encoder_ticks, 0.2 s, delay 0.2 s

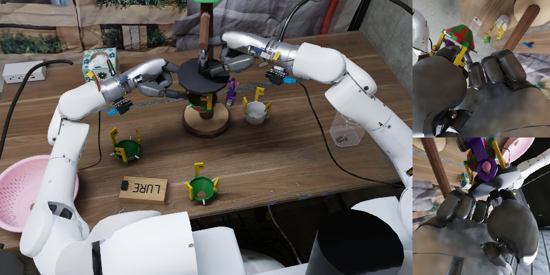R joints -34 -40 -21 -135 -2 -30 34, 496 55 382, -4 75 -67, -100 -5 -1, 23, tips -75 -137 233, -74 -171 233, -35 -137 137, -14 -139 133, 0 -145 126. L joints 29 40 23 -77 -26 -35 -52, 506 96 302, -39 -76 -51, 89 -46 -1, 8, tips -74 150 211, -73 166 211, -43 145 119, -22 148 118, -5 154 112. Camera -173 166 968, 61 -11 -78, -17 -99 0
1663,1595,1809,510,2030,1706,2432,23,-75,-137,233,-74,-171,233,-35,-137,137,-14,-139,133,0,-145,126,2381,2502,2304,1167,1756,1653,1455,8,-74,150,211,-73,166,211,-43,145,119,-22,148,118,-5,154,112

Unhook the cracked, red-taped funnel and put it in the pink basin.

1654,1598,1807,492,2020,1680,2419,10,-75,-137,233,-74,-171,233,-35,-137,137,-14,-139,133,0,-145,126,2484,2557,2252,1020,1801,1727,1591,0,-74,150,211,-73,166,211,-43,145,119,-22,148,118,-5,154,112
